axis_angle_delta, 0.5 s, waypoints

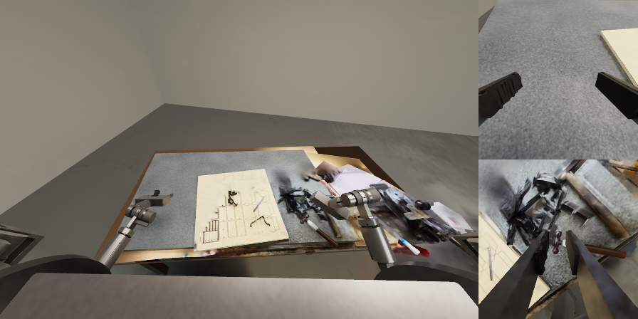R 516 -453 172, 39 -8 -91, -60 -78 -19, 22. L 632 526 101, 74 -1 -67, 1 -100 3, 96. Base. Camera 60 1 976, 73 2 -68, 2 -100 0

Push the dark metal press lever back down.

right position: -1.6 -14.1 1.4; rotation: -0.85 -0.22 0.47 9.8; gripper: 2.2
left position: 0.0 0.0 0.0
base: 0.0 0.0 0.0
